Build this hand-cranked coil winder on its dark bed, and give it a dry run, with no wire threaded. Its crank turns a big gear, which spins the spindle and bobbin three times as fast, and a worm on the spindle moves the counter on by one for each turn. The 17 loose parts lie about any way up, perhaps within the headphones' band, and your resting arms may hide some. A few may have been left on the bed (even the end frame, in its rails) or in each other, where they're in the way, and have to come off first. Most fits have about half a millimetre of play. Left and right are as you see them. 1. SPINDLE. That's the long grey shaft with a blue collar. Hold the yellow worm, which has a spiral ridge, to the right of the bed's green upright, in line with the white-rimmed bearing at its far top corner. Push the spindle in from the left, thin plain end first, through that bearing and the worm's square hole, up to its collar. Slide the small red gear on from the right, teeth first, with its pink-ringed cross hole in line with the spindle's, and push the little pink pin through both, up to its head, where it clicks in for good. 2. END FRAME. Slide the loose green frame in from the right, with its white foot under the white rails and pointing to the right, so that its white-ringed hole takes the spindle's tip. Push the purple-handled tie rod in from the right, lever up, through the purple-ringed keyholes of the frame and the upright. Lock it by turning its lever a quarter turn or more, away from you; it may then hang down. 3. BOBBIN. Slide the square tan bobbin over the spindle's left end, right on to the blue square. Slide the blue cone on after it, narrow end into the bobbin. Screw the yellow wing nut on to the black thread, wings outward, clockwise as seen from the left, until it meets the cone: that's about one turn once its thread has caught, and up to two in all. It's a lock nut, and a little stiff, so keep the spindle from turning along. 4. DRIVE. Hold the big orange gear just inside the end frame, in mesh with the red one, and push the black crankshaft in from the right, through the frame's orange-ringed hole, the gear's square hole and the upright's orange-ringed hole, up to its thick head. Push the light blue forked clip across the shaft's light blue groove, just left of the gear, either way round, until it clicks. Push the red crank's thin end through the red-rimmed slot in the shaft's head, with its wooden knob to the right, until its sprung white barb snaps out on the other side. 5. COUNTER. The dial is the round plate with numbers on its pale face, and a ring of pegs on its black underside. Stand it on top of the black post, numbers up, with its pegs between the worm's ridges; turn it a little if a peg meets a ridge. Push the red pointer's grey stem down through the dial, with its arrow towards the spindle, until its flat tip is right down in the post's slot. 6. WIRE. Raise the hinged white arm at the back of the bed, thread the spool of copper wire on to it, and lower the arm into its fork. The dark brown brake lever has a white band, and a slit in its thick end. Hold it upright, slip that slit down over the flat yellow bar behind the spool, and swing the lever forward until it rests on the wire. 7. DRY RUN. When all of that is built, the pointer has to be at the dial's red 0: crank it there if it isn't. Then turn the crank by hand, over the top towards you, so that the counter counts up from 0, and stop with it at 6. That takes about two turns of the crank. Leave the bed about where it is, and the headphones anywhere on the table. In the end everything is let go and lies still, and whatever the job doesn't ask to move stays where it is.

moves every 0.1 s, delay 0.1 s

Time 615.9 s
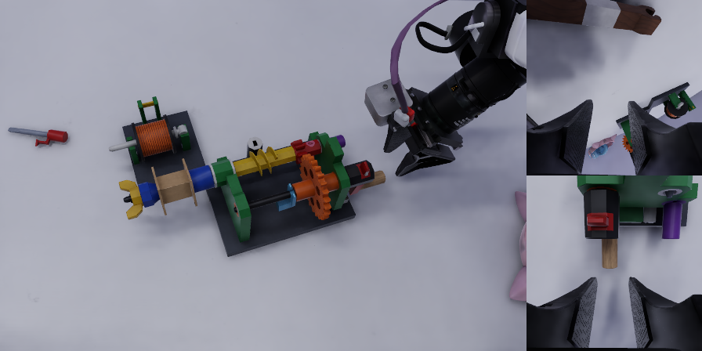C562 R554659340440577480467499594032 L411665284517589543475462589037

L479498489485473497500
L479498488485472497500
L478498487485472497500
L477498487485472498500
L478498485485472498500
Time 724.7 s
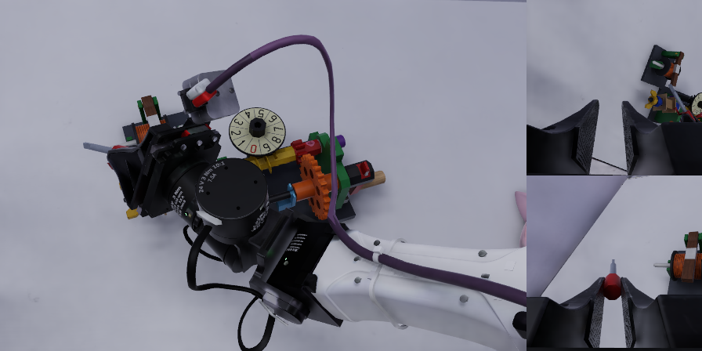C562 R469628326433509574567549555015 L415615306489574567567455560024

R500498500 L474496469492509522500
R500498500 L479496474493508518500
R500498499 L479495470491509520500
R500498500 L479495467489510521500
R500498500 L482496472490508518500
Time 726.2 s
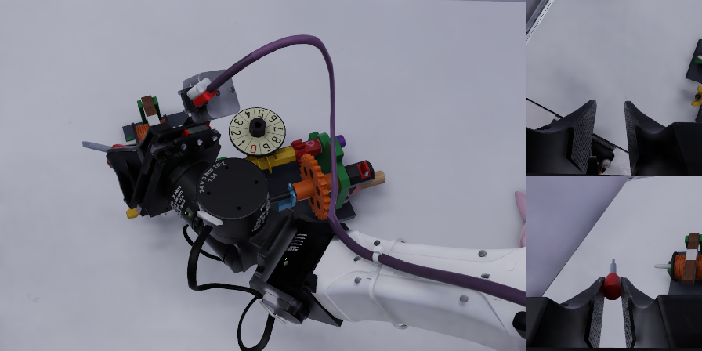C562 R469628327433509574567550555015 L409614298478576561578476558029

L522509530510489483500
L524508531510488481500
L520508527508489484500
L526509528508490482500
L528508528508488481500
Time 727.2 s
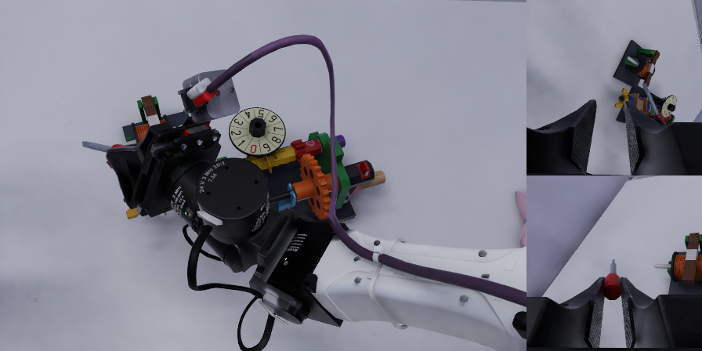C562 R469628327433509574567550555015 L432620314497572570548440564029

L533506520505489479500
L526507516504490482500
L531508514503491480500
L531506515503490479500
L526507513502491482500
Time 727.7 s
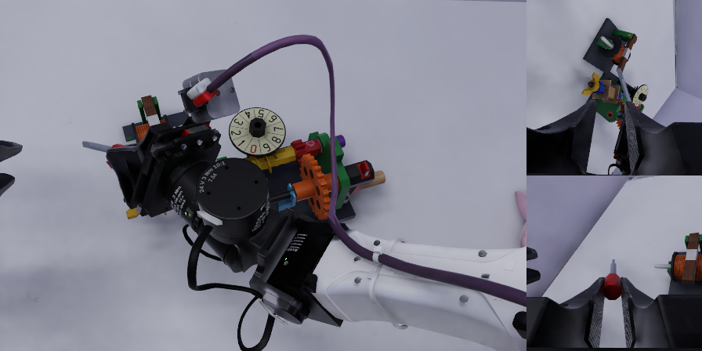C562 R469628327433509574567550555015 L444621318507569572529430565029

L528507511501493482500
L523506510501492484500
L523507509501492485500
L522508507501494487500
L514509510501494490500
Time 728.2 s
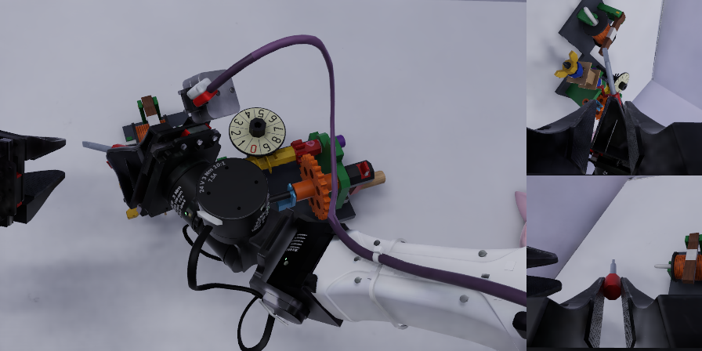C562 R469628327433509574567550555015 L455623320517567572510426567029

L507510512501495493500
L505510512501496496500
L505511511501498497500
L505510509
L505511509501499498500
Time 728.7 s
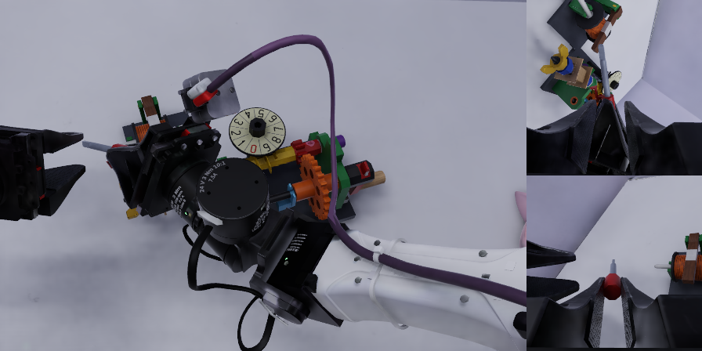C562 R469628327433509574567550555015 L458625323519566573502426567029

L505511508
L504509506
L503508503
L502506501
L502507501
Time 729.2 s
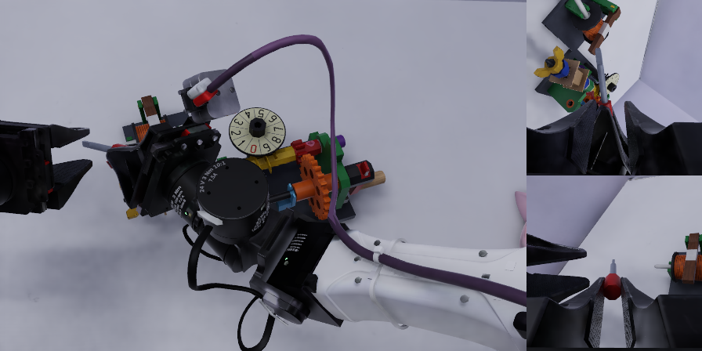C562 R469628327433509574567550555015 L459626325519566573500426567029

L501507500
L501507500
L501506500
L500503501
hold
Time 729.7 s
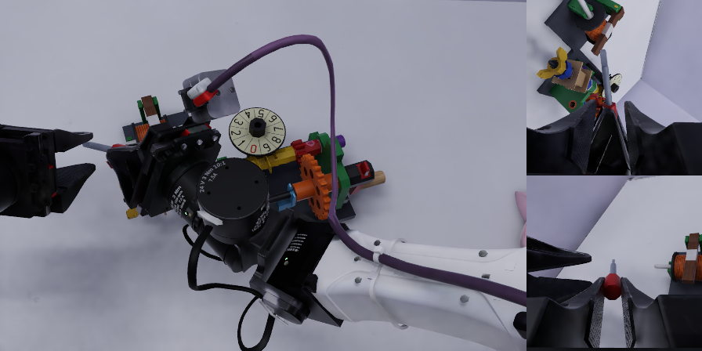C562 R469628327433509574567550555015 L460628324520566573500426567029

hold
hold
hold
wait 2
L501507504497499498494
L503512508495498497494
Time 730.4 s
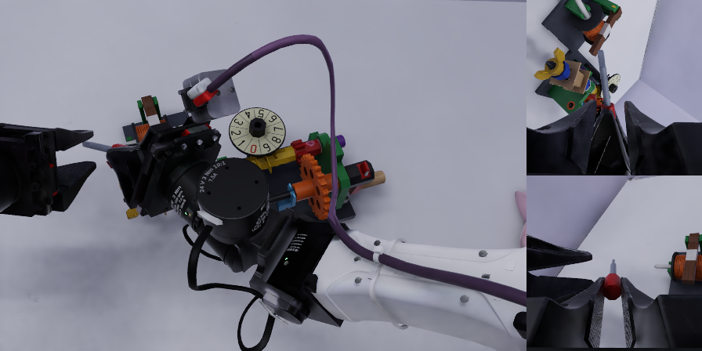C562 R469628327433509574567550555015 L460627325519565573500425566029

L504513508495498496500
L505512508495499496500
L505508508497499495500
L505506508498500495500
L504505507498500496500
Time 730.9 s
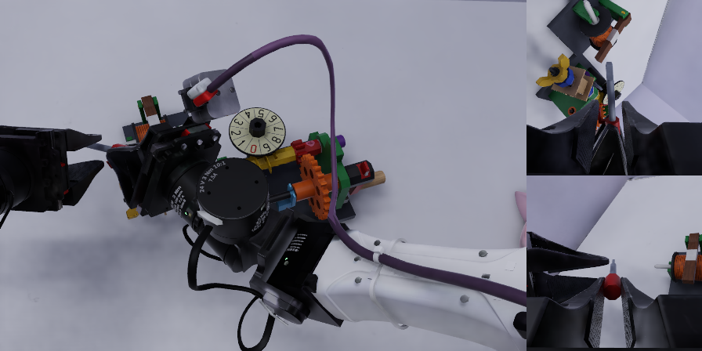C562 R469628327433509574567550555015 L461632328519569570497429571024

L504504506499500497500
L503504507499500497500
L503505507
L503506507
L502504504
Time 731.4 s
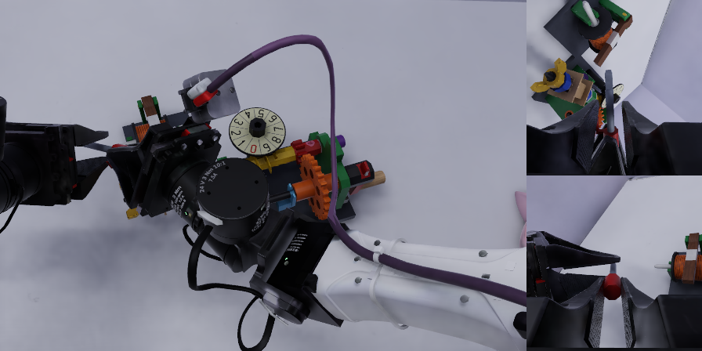C562 R469628327433509574567550555015 L462635330520569569496430571024

L501501503
hold
hold
hold
hold
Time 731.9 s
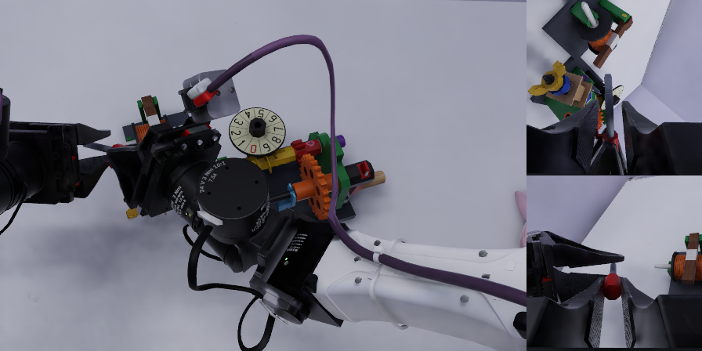C562 R469628326433509574567550555015 L462635331520569569496430571024

hold
L501500500499500499476
L501500500500500499476
L501499500500500500486
L501499500500500500494
